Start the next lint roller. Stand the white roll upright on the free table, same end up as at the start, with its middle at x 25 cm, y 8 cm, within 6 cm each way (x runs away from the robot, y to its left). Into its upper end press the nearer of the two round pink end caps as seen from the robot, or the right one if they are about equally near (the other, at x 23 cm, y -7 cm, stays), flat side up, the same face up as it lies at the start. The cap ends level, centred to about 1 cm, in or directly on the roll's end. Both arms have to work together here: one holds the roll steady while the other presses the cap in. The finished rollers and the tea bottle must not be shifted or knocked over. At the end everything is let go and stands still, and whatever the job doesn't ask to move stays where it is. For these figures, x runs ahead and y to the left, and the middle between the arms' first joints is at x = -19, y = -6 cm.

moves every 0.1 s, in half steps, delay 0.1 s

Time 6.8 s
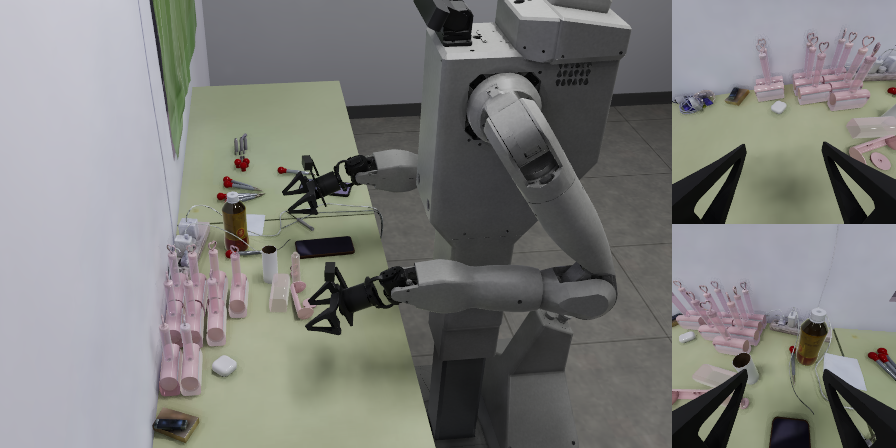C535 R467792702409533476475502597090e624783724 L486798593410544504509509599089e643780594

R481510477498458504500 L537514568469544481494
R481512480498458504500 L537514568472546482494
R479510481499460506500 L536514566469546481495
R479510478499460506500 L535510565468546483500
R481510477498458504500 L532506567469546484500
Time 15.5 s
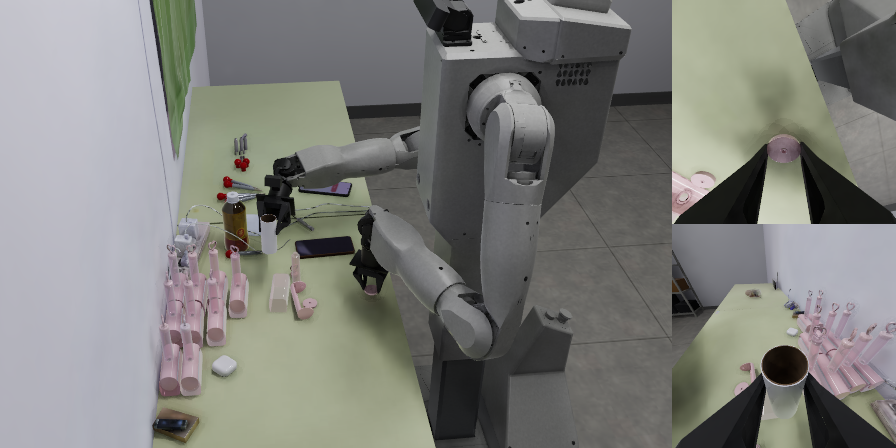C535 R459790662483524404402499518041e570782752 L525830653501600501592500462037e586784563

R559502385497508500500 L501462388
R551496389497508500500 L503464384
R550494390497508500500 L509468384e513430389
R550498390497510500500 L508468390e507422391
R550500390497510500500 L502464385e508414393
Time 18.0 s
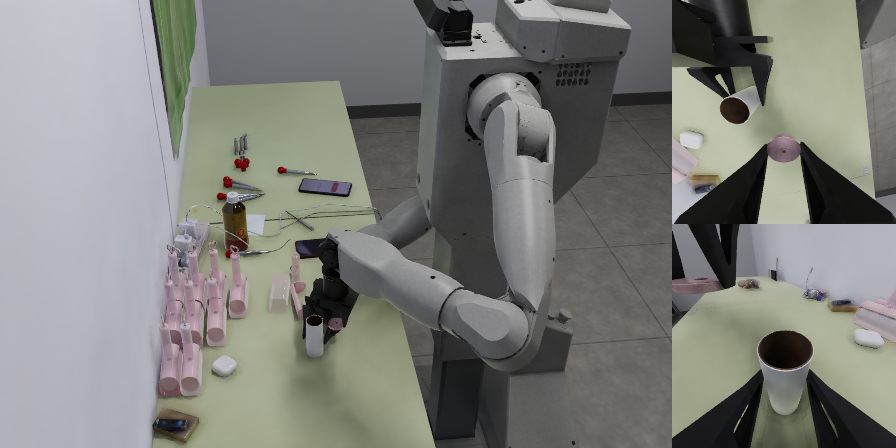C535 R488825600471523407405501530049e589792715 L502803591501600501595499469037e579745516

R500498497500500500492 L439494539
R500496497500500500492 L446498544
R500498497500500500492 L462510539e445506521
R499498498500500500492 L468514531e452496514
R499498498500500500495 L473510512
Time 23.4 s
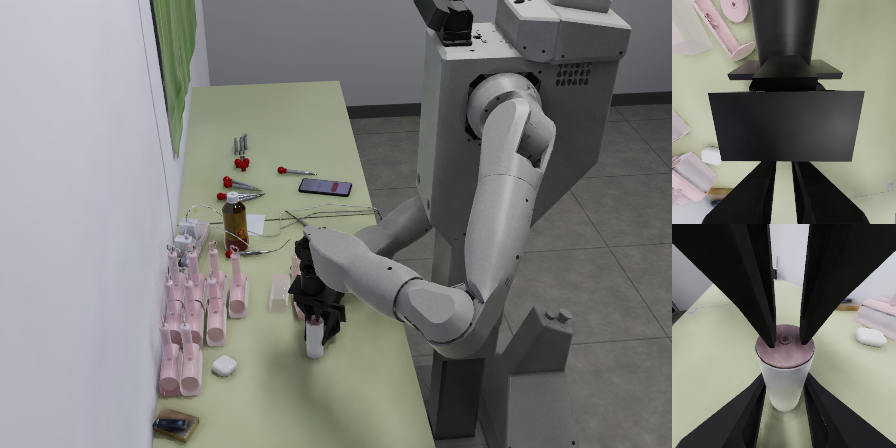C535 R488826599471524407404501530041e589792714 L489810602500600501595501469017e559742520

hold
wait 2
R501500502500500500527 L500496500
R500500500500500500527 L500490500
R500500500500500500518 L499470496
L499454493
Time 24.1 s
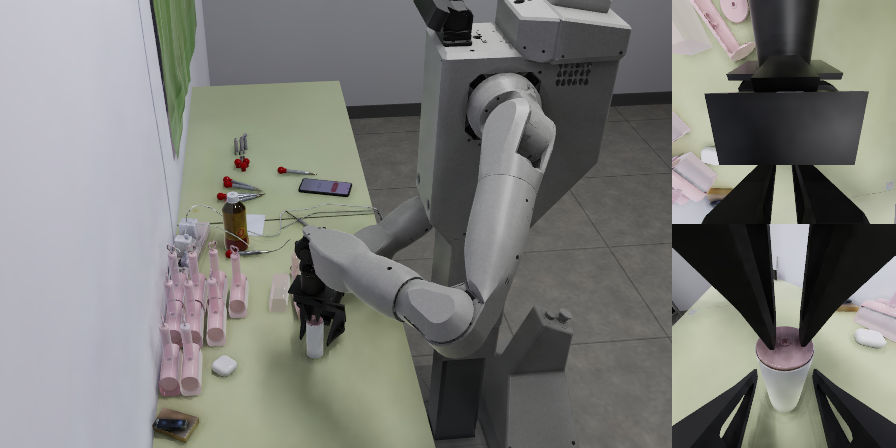C535 R488825599471524407404500530067e589792715 L489810602500600501595500469017e559741519

R504496507 L491436476
R504492515 L481424464
R510476531 L476424452
R515474547 L480432450
R520470553 L487452462e504454473
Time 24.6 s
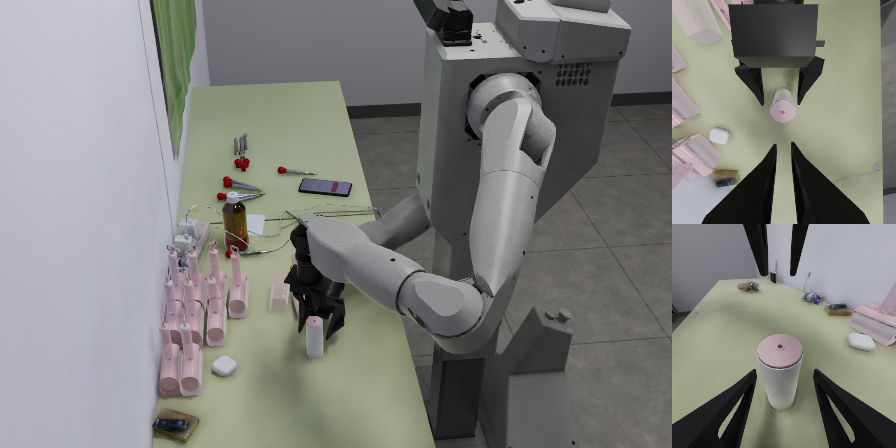C535 R488821602470522407405500530068e590792717 L487796595501600501595499470017e560735515

R520472553 L493466475e502462480
R518478537 L493478488
R513486525 L490484498
R509498511 L500494503
R507500505 L501496504
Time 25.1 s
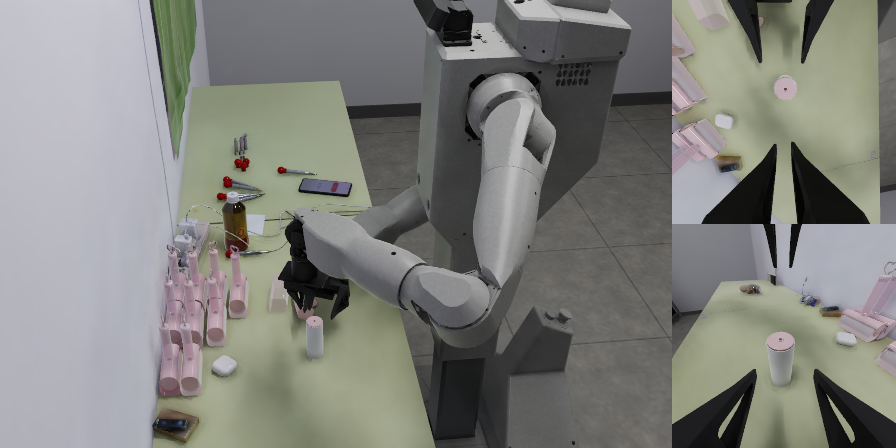C535 R491814612470523407405499530068e595790725 L485790589500600500596500471017e560728511

R504502502 L501496504
R503502500 L501496504
R503504500
R503504500
R503502500
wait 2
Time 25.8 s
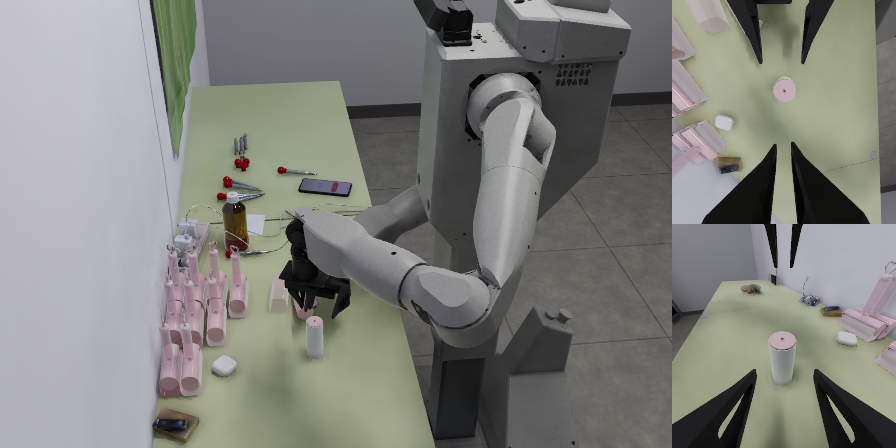C535 R491814612471523407405500530068e595790725 L485790590500600501595500470017e560728511

hold
hold
hold
hold
hold
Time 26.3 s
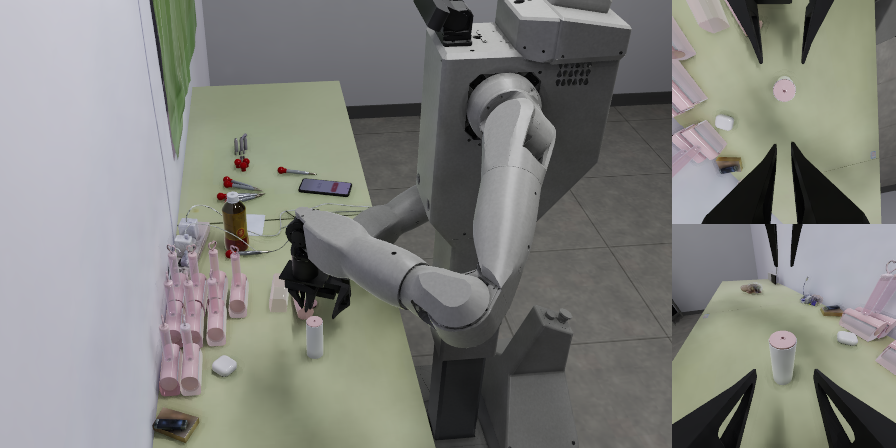C535 R491815612471523407405500530068e595790725 L485790590500600501595500470017e560728511

hold
hold
hold
hold
hold
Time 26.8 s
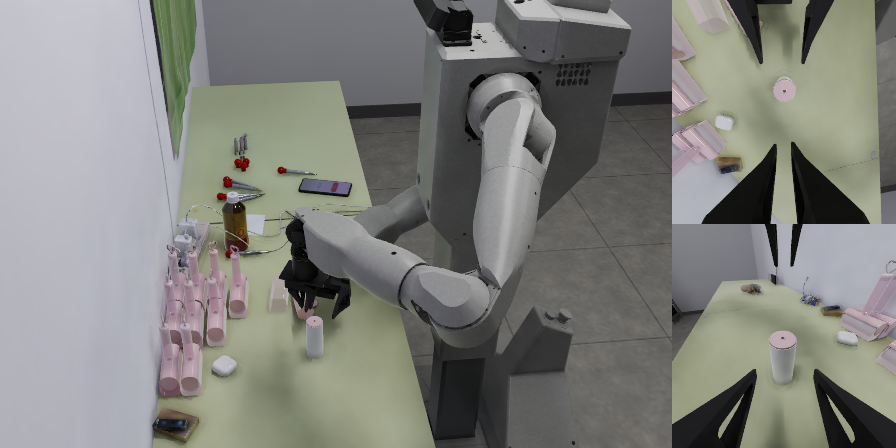C535 R491815612471523407405500530068e595790725 L485790590500600501595500470017e560728511

hold
hold
hold
hold
hold
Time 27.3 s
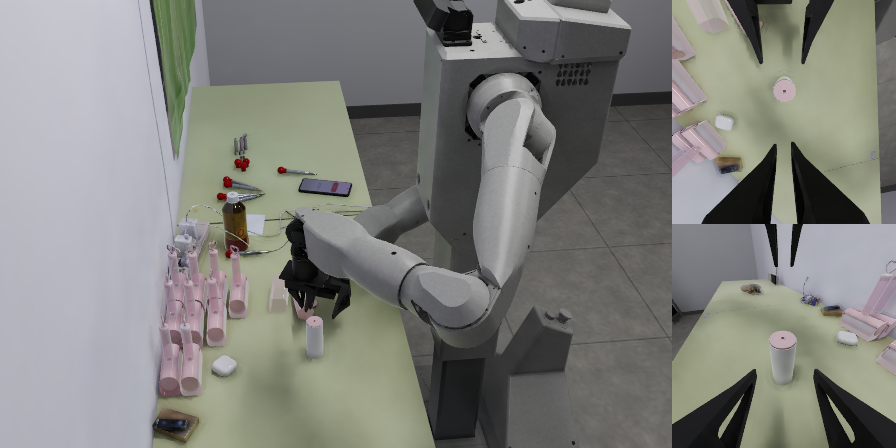C535 R491815612471523407405500530068e595790725 L485790590500600501595500470017e560728511

done
